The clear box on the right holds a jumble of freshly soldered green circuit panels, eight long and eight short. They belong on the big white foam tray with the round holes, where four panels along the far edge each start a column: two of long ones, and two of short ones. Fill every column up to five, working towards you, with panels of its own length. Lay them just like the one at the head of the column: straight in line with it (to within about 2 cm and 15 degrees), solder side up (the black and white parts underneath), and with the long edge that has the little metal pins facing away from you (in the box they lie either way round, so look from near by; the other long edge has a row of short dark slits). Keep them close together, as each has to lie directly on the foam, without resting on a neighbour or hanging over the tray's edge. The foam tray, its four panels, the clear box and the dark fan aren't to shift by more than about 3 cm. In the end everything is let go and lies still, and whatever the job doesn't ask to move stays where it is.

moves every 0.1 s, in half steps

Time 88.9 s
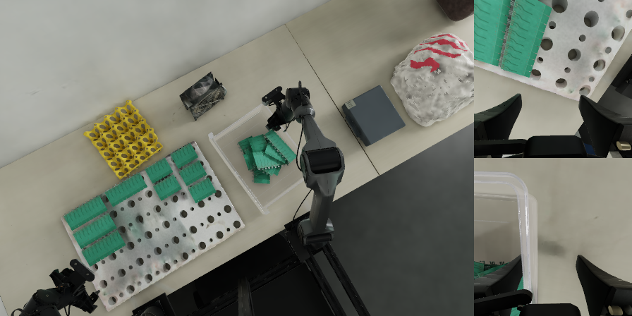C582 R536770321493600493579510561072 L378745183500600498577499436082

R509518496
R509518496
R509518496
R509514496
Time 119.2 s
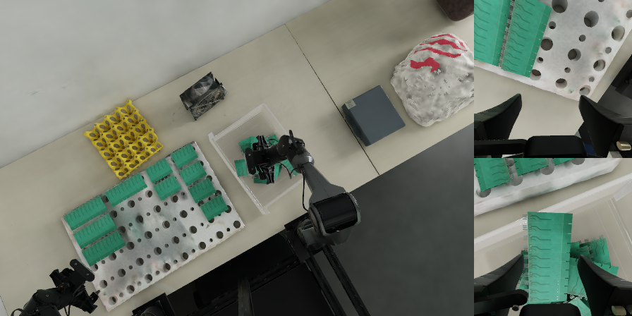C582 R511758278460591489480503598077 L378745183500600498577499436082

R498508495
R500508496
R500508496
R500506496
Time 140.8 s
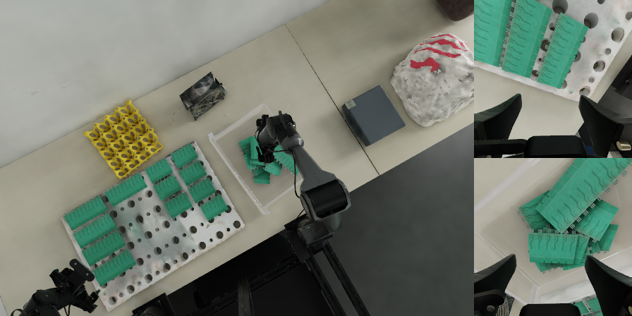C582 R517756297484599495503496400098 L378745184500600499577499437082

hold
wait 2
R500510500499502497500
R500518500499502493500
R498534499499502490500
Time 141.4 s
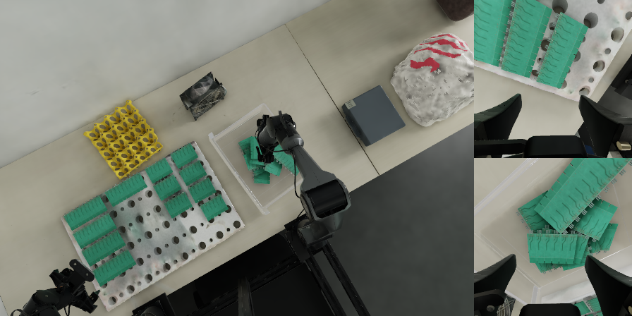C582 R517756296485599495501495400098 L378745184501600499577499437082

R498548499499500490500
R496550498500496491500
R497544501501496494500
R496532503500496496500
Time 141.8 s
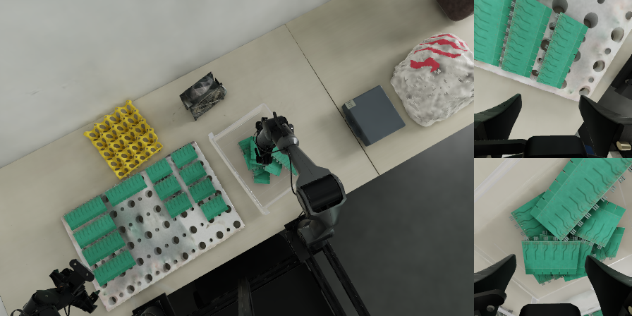C582 R517762296488599494500494400098 L378745184501600499577499437082

R497524501
R497518501
R497514501
R497512501
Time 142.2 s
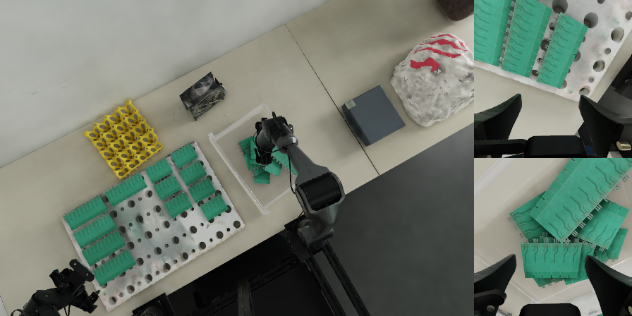C582 R517763296489599494500494400098 L378745184501600499577499437082

R497512501
R497512501
R497512501
R499508502
R500504500
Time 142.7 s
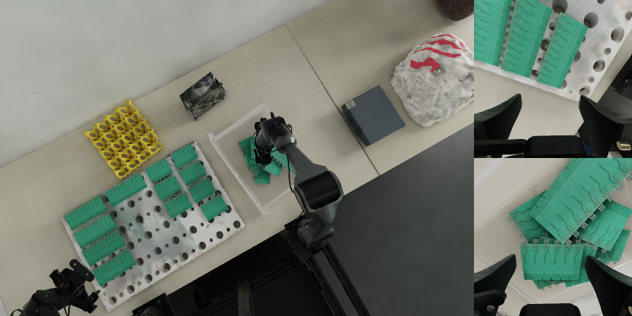C582 R516764296490599494501494400098 L378745184501600499577499437082

hold
hold
hold
hold
R500500500500500500476
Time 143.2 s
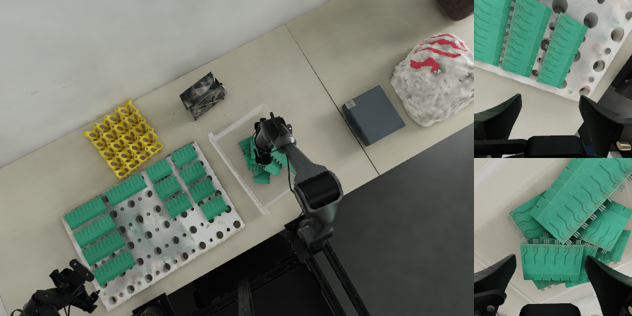C582 R516765296490599494502494400093 L378745184501600499577499437082

R500500500500500500476
R500500500500500500488
R500500500500500500492
R500500500500500500492
R500500500500500500492
R496490500
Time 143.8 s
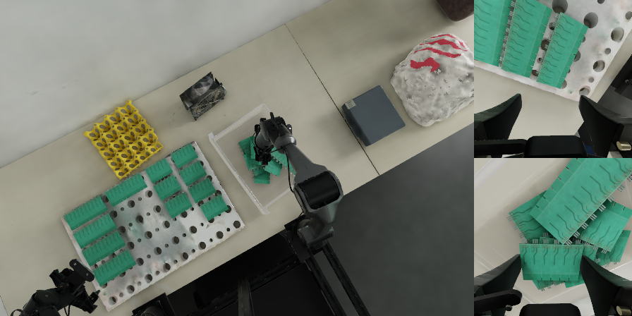C582 R516765296490599494502494400083 L378745184501600499577499437082

R492478498500500500460
R482452488502496501490
R472426480502492501490
R436426467506462501490
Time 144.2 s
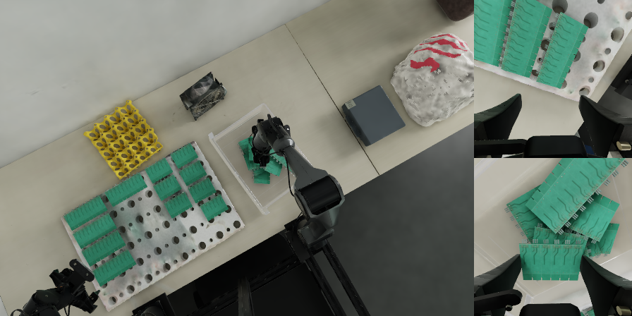C582 R513759293491599493505494400083 L378745184501600499577499437082

R405442457509434500490
R388462443510410499490
R385472439510402499490
R389480432510400499490
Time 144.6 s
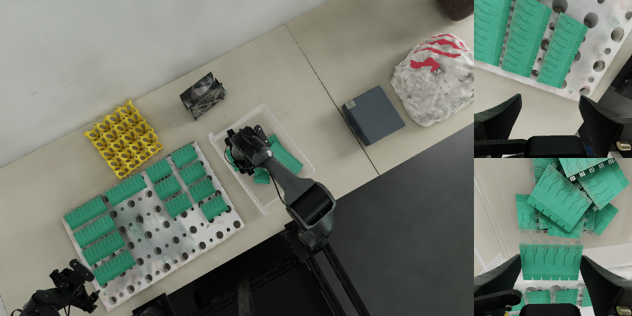C582 R495754284494600495551498414083 L378745184501600499577499437082

R395488426510400499490
R399492417510400499490
R401492414510402499490
R407494408510402499490
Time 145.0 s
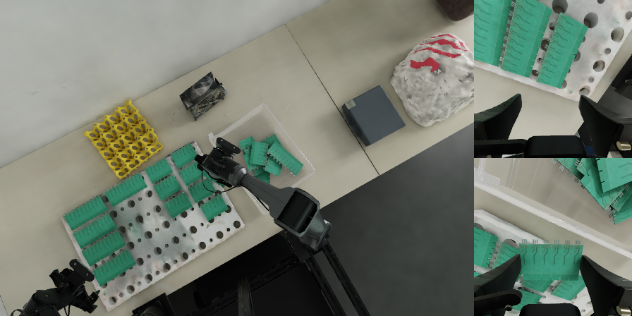C582 R479753271497600497586501449083 L378745184501600499577499437082

R413494402508404498490
R421496395508406498490
R424496390510406499490
R431498385510408499490
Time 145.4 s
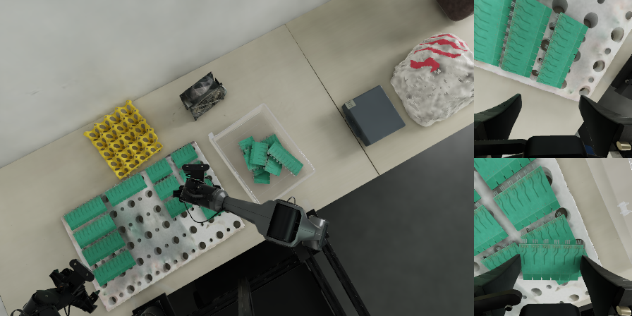C582 R464754250499600500600501507083 L378745184501600499577499437082

R435500382509410500490
R445508392507424499490
R455514404506438501490
R464528437504464502490
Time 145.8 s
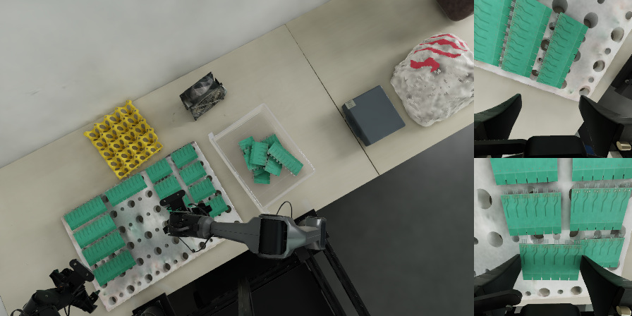C582 R456758232500600503588499547083 L378745184501600499577499437082

R468540462503482504490
R474532486503494504490
R479518500
R485502503
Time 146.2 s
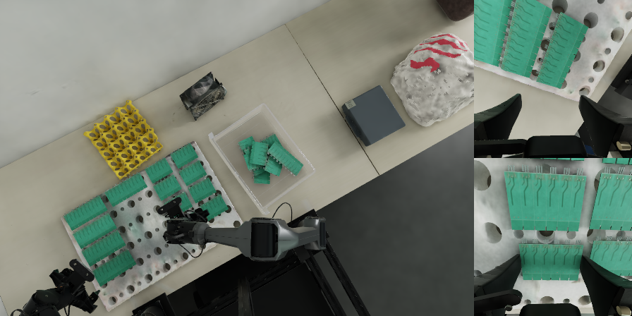C582 R455764229501600504586497551083 L378745184501600499577499437082

R485494503
R485494503
R486494501
R486494501
R486494501
R490494501
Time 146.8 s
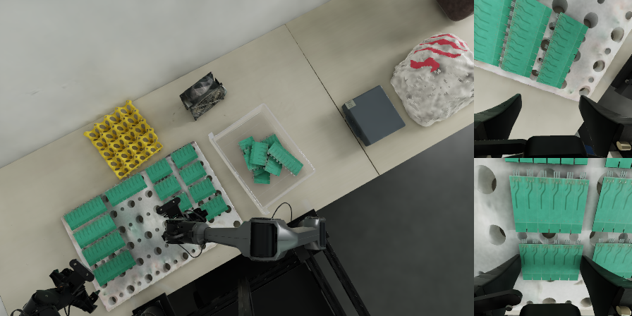C582 R453764229500600504586498552083 L378745184501600499577499437082

R495494502
R497496501
R499496502
hold
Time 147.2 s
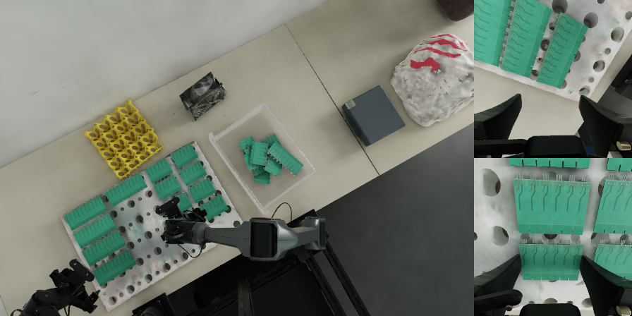C582 R453764229499600504586499552083 L378745184501600499577499437082

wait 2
R499502502
R499506502499502502490
R499504502
R500504500
R502506501
R504506500
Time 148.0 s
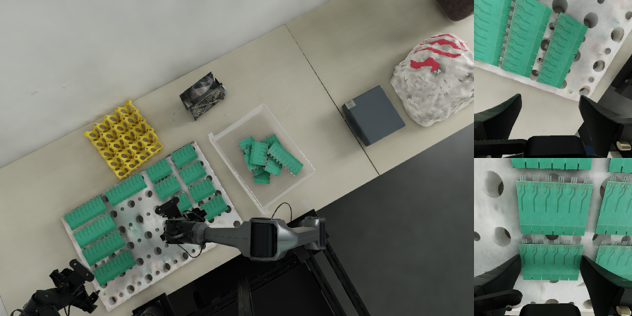C582 R452763229497600504586500552083 L378745184501600499577499437082

R504504500500500500514
R504506500500500500510
R504504500500500500507
hold
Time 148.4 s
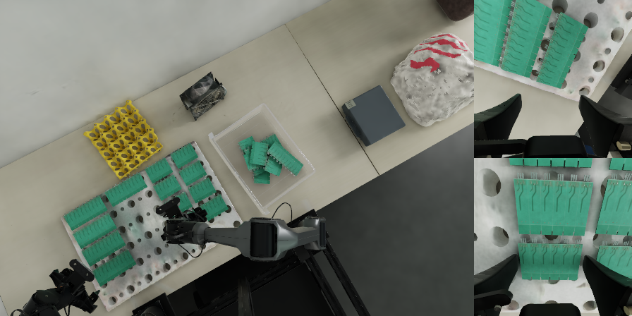C582 R452764229498600504586500552092 L378745184501600499577499437082

hold
hold
R501482503
R503464506
R519450531498496499500
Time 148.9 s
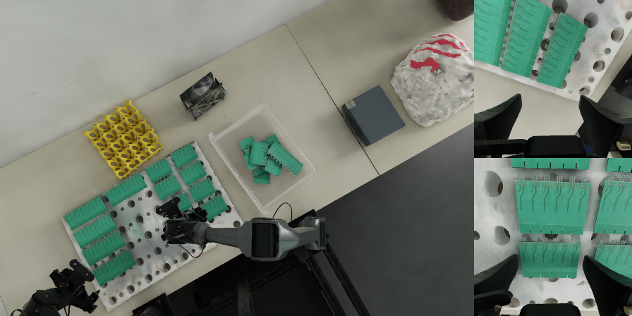C582 R453762230497600504586501552092 L378745184501600499577499437082

R534440555498492499500
R552452592496478498500
R569470615494466494500
R581484627493456496500
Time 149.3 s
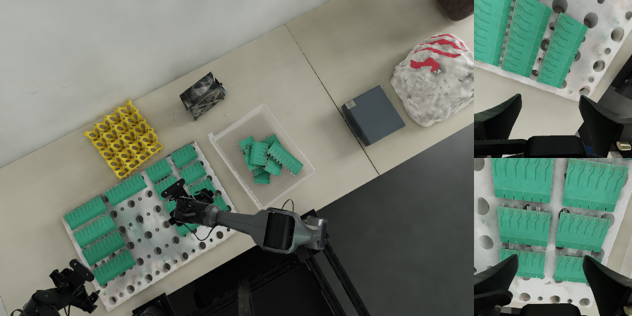C582 R461755246497600503579501561092 L378745184501600499577499437082

R589488624492452498500
R596490617492450502504
R600492610493448505500
R606492602495448509505
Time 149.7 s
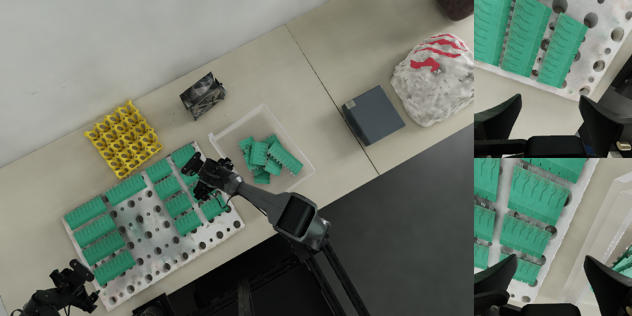C582 R478753266497600497561504579096 L378745184501600499577499437082

R609492596498446512500
R614496588499446513500
R619500582503446515500
R615504568505450516500
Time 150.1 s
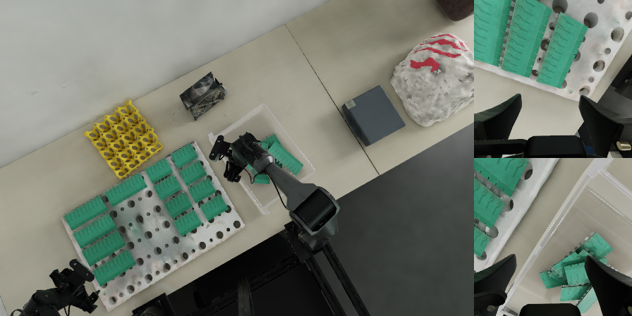C582 R499753281492599494536509593098 L378745184501600499577499437082

R610506558507454516500
R590510545507464513500
R574514536508472511500
R547516526504482509500
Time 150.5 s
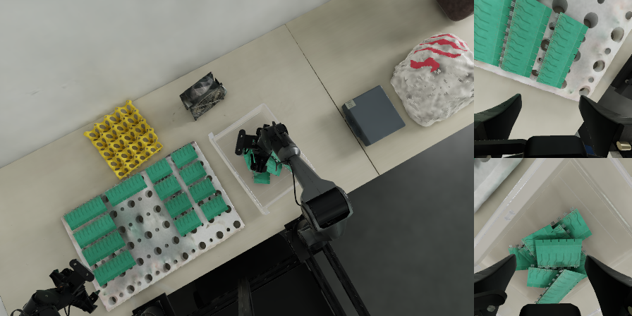C582 R515756288486599494517508598098 L378745184501600499577499437082

R531514519503488506500
R512510511502494505500
R503508504
R498506499
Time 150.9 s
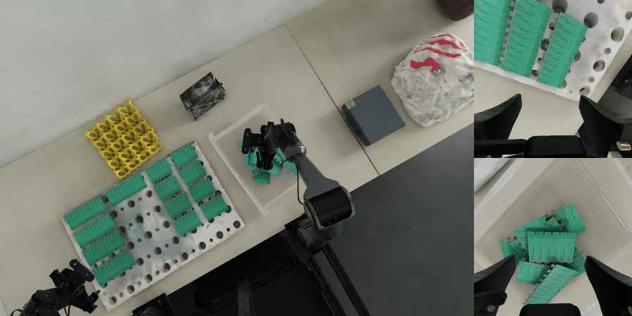C582 R518756290484599496513506599098 L378745184501600499577499437082

R498506499
R498506499
R498506499
hold
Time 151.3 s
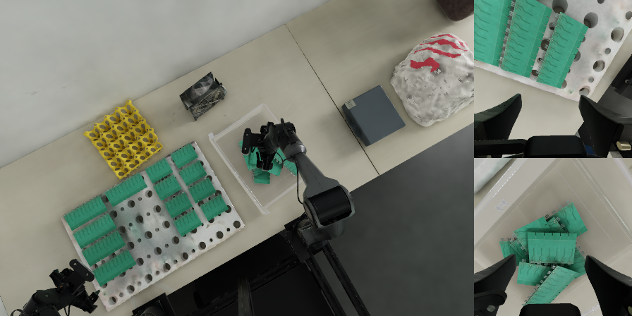C582 R517757290484599495513507599098 L378745184501600499577499437082

hold
hold
hold
R500510500
R499520502
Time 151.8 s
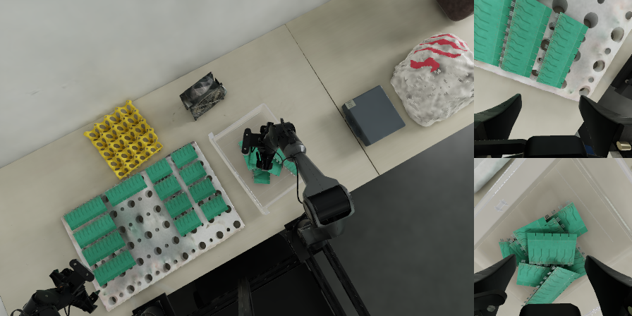C582 R517758290484598495513507599098 L378745184501600499577499437082

R497532501499500497500
R496540500
R494536499
R494532499
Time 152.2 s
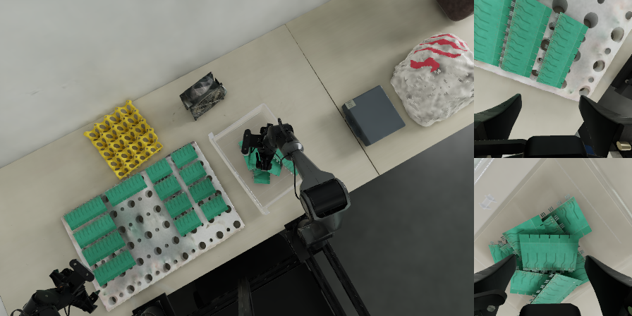C582 R518764291485599494514508599098 L378745184501600499577499437082

R492520498
R493512496
R493506496
R493502496
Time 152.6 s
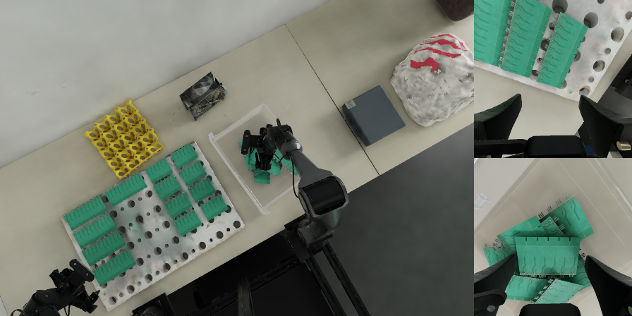C582 R517766291485599495514508599098 L378745184501600499577499437082

R493502496
R494500494
R496500495
R496500495
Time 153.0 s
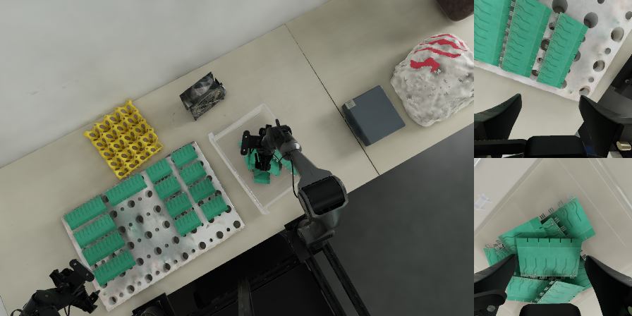C582 R517766290485599494514508599098 L378745184501600499577499437082

hold
hold
hold
hold
hold
